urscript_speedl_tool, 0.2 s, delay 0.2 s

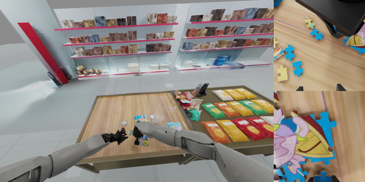R -17 909 359, 0 100 0, -99 0 16, 15. L -133 836 333, 68 64 35, 46 -1 -89, 29. Base. Camera 926, -2 64 77, 100 4 0

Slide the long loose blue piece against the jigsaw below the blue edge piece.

speedl(in_tool([0.010, -0.005, 0.010, 0.01, 0.00, -0.02]), a=5) # right
rq_move(252) # right
speedl(in_tool([0.000, 0.000, 0.000, 0.00, 0.00, 0.00]), a=5) # left
rq_move(170) # left
set_base([0.000, 0.000, 0.00])
